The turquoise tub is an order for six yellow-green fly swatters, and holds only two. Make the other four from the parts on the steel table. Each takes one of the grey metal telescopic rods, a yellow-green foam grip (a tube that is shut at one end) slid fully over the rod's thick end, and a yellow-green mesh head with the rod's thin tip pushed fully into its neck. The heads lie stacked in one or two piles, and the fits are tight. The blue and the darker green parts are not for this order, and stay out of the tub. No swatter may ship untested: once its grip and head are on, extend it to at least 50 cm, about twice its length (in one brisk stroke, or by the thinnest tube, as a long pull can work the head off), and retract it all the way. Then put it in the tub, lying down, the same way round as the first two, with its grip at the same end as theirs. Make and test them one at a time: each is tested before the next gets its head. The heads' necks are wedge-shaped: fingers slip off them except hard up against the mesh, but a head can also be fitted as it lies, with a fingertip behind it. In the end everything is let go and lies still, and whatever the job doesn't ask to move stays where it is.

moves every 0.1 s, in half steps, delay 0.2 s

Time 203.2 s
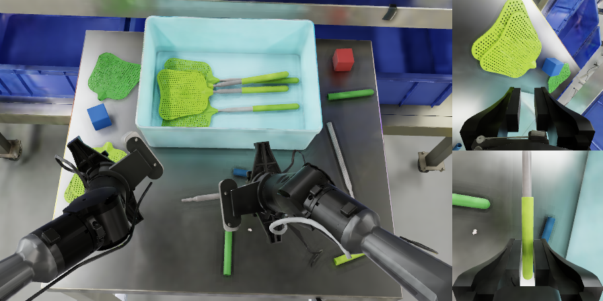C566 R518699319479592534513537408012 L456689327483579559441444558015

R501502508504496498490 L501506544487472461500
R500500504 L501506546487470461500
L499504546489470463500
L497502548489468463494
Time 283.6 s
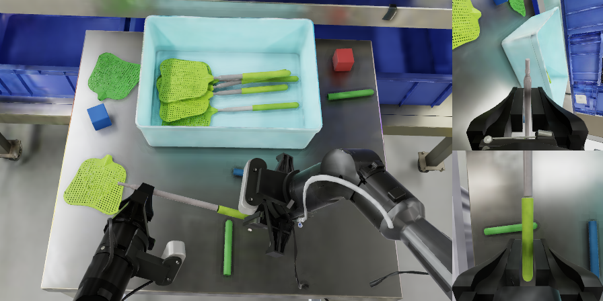C566 R515690305451587501484492402012 L475679313520543588530412536008

hold
R498498502
R494496502
R492496503
R490496503
R494498500
hold
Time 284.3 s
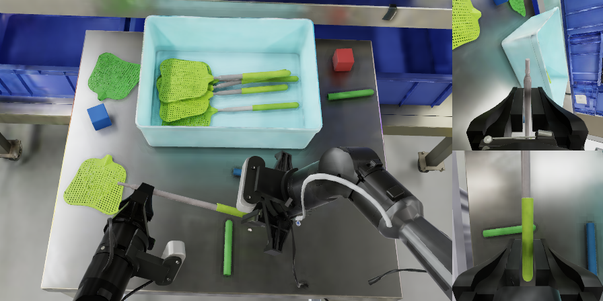C566 R514690306451587501484492402012 L475679313520543588530412536008

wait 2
R492494503500502502500 L510502497
R484488505502502504500 L518504493498504498493
R479484509502502506500 L526506492496506498493
R475480512503502508500 L531508490496510498493
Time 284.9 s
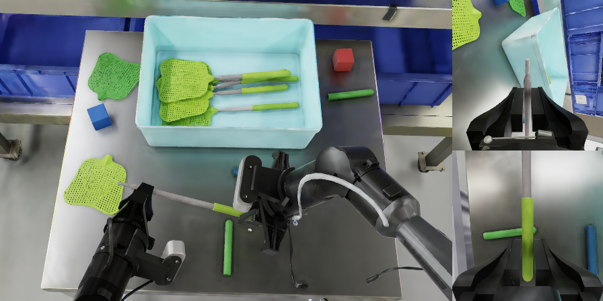C566 R513689306451587501484492402012 L475679313520543588530412536008

R473478514505504510500 L539512485496512498493
R469472514505504514500 L545514481494514498493
R465468518505506516500 L551512479494518498493
R463462523507506516500 L553512476494520498493
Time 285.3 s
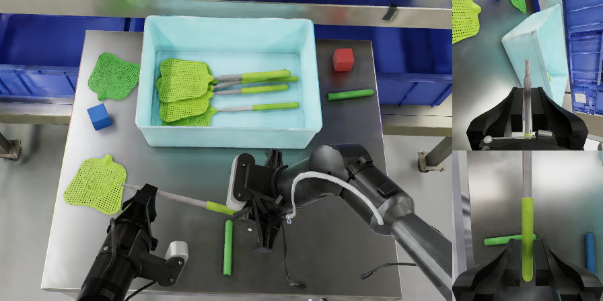C566 R510688306450586501485492401012 L477679312522543587529412537008

R460458525509506517500 L558514472492522499493
R454452527511508519500 L568514467492526497493
R448446530512510523500 L578516463490530497493
R444440530512510525500 L583516458490532495493
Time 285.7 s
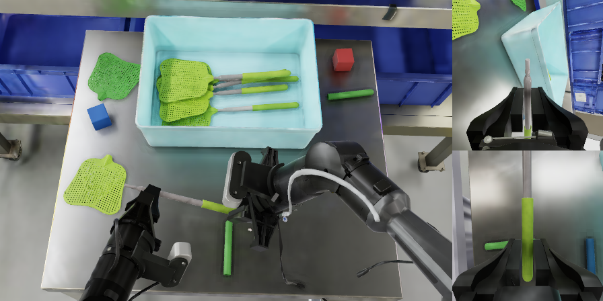C566 R508688307448586500485491401012 L478679312522543587529412537008

R438438532514510525500 L591518454488534495492
R432436533514510525500 L599518449487538493492
R426434533514512523500 L605520447487540493492
R426434531514512523500 L609520445485540493493
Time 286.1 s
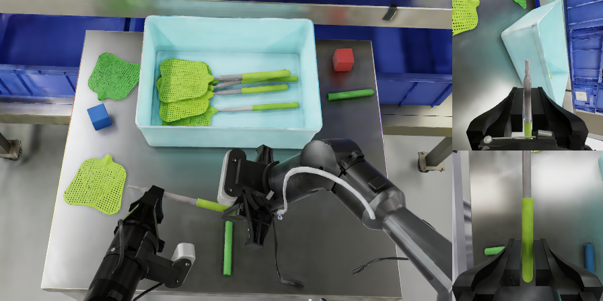C566 R506687307448585500486491401012 L479680312522544587529412537008

R434436531514512523500 L605520445488538495493
R440436530514512525500 L607518445488538495492
R444438530514512523500 L601518447490536495492
R446438534514512523500 L595516451490534495492
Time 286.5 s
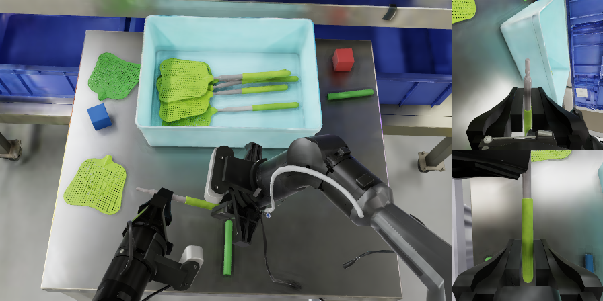C566 R501686308447585500486491401012 L483681311524544586529412537008

R446436532514512525500 L595514449490534495492
R446434530514512525500 L601514447490536497492
R446432528514514527500 L605514445490536495492
R446432526512514527500 L605514445490538495492
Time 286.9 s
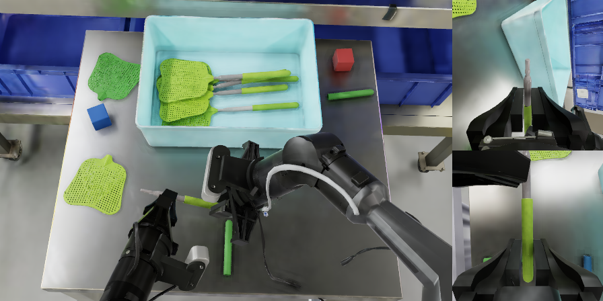C566 R501687308449586500487492401012 L484682312523544587528412538008

R441430524512514529500 L603512445488538495492
R441428524512514529500 L600512443487540493492
R439428524512514529500 L598510443487540493492
R439428524512514529500 L598510443489540493492
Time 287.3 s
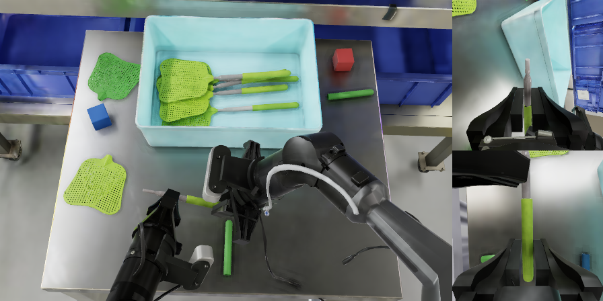C566 R502687309450587500487493401012 L485682312521544587529412538008

R439428524512514529500 L598510443489540493492
R439428524512514531500 L598510443487540493492
R439428524512514531500 L598510443487540493492
R439428524512514531500 L598510443489542493492
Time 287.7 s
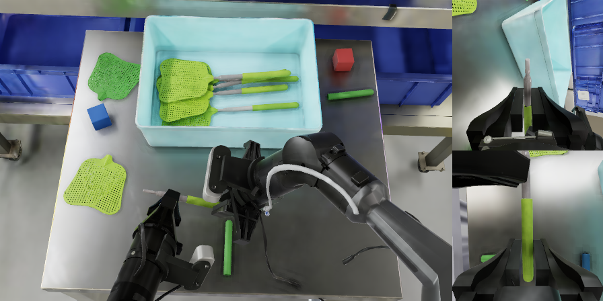C566 R502687309450587500487493401012 L485682312521544587528412538008

R439428524512514531500 L598510443489542493492
R439428524512514531500 L598510443487540493492
R439428524512514531500 L598510443487540493492
R439428524512514531500 L598510443489542493492
R457448517507510522490 L571508459492530495492
R473466510505506514490 L544506473494518496492
R488484503502502506490 L521502487498508498492
R502502496500498498490 L496500500500498500492
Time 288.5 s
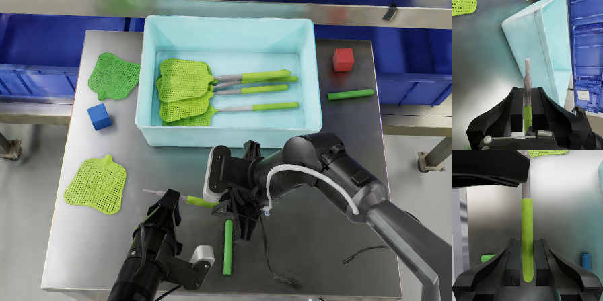C566 R502687309450587500487493401012 L485682312521544587528412538008

L500502498500500500526
L504500498500500500526
L504500498500500500520
R500494500 L504500498
R500494500 L504500498
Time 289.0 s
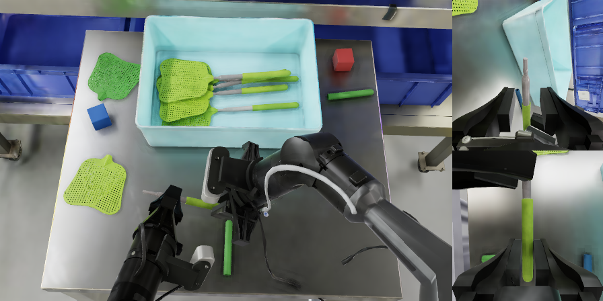C566 R502688308451587499488492401012 L485682312521545587528412538033

R500494500 L504500498
R502494500
R502496500 L481488485500498498500
R502496498 L460476473498496498500
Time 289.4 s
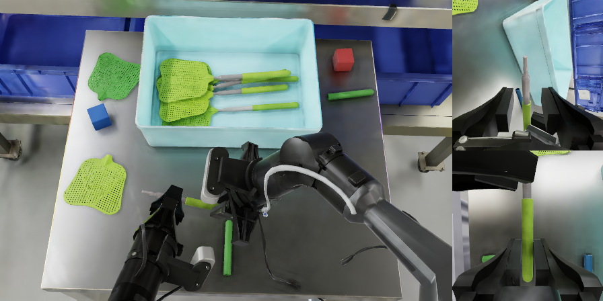C566 R502688308451587499488492401012 L485683311521545587529412538034

R524506498502498498490 L445480486491484491500
R548516501506496496490 L438496506483472487500
R551530513513490485490 L445510524479466481495
R542536527522486476490 L452514533479464479495
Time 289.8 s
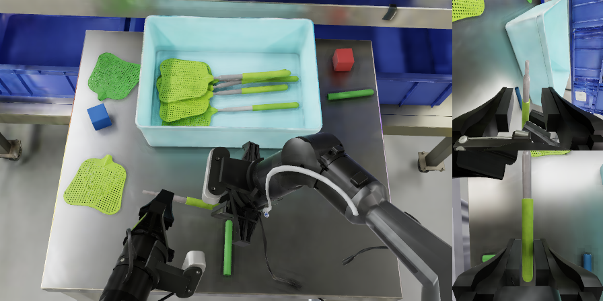C566 R503688308451587500488493401012 L481680308520547586523412542034

R529536538528482470490 L462514535478466475494
R523538545532480468490 L468516534476466474500
R517540545532480468490 L472520534476468472500
R515540549532480468490 L474522534474468472500
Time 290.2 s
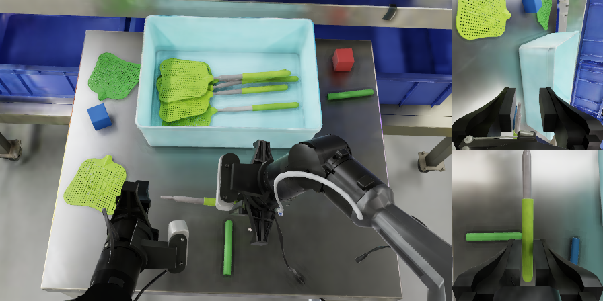C566 R510691311461592506496505400012 L472681313507555583504417555027

R515538551534482468490 L478524532474470474495
R516536553534482468490 L480522531476472474495
R511524541527488478490 L482522533476472472494
R506514530517492487490 L484520533476472470500
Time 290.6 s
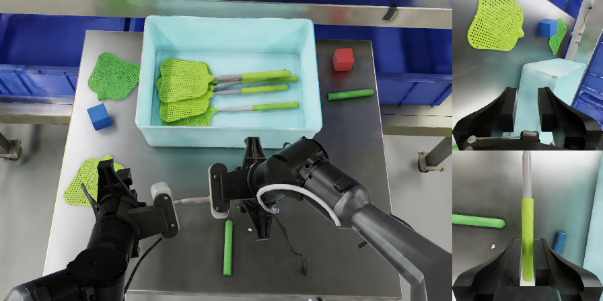C566 R512697316476596516510519402012 L465684319497565576479425563024

R503508520510496495490 L486520535476474470495
R503506516506498498490 L488518535478474467500
R501506514506498498490 L490518537480474467500
R501506514506498498490 L493514541482474465500
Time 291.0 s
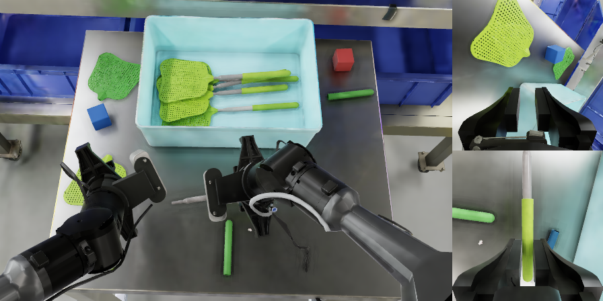C566 R513699319481596522515525404012 L458688324489576564457438566017

R503504512506498498490 L495512542482474465495
R503502508 L495510544483472463495
R502500504 L495508544485472463495
L491508545486470465500
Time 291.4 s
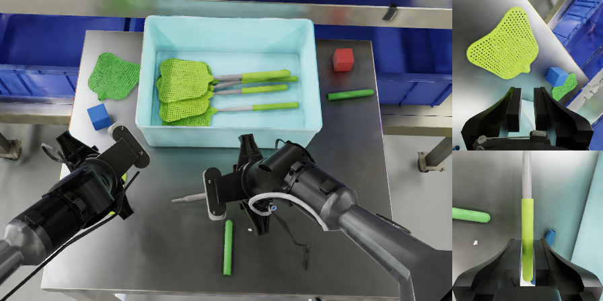C566 R513699320481595524516527405012 L452691328487585551438453563013

L489508547486468465500
L489506549488468465500
L487504549490468465500
L487500551490466465500
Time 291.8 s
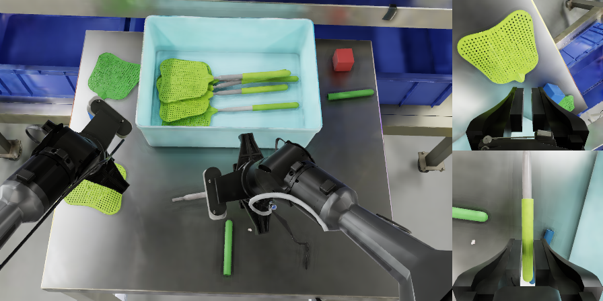C566 R513699321481595524516527405012 L448695333490593536421471554009

L487500551492466464500
L491498549494468466500
L497494542498476472500
L504496534505484478491
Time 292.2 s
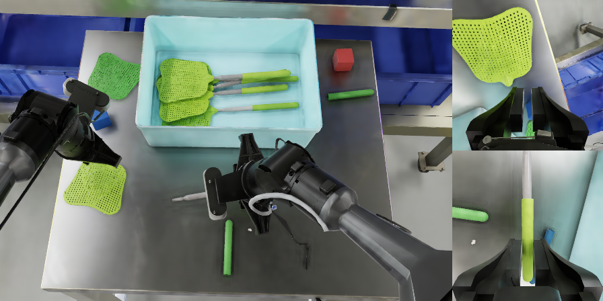C566 R513699321481595524516527405012 L442698338496597522409487539009

L508498530509490483491
L512498527511494485500
L512496529513494485500
L514496531515494485500
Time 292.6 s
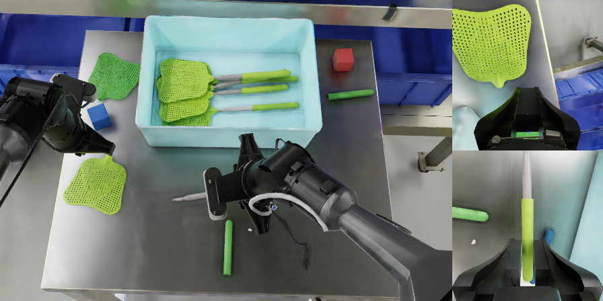C566 R513699320482595524516527405012 L440702340499599515405495531000

L512496533517494485500
L512494533517494487500
L514490531517494487500
L514486527517494487500
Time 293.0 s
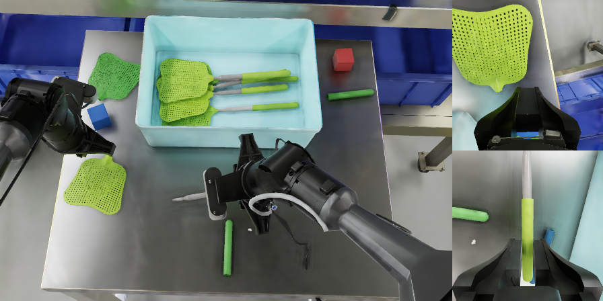C566 R513699320482595524516527405012 L440704340501599514405497530000

L514484527517496489500
L514482527517496489500
L514482525517496489500
L512484523515496489500
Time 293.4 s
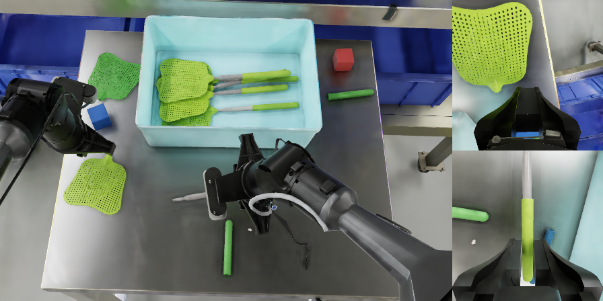C566 R513699320482595524516527405012 L440705341502599514404497529000

L509484517512498493500
L505488514508500495500
L503492508
L502496504
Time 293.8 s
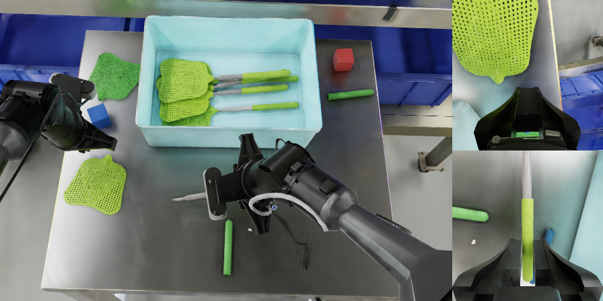C566 R513699320482595524516527405012 L441704343505598519404500527000

L500496502
hold
hold
hold
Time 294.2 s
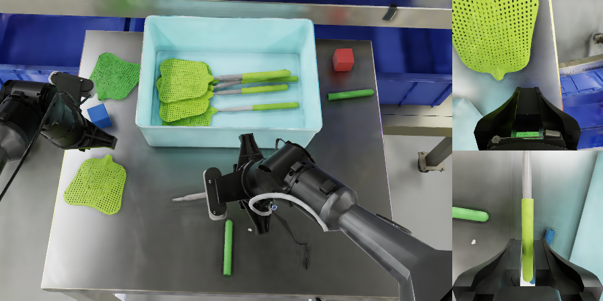C566 R513699320482595524516527405012 L441703344506598520404500527000

hold
L503518512
L505538522
L511542513
L518538499
L529524478500506502500
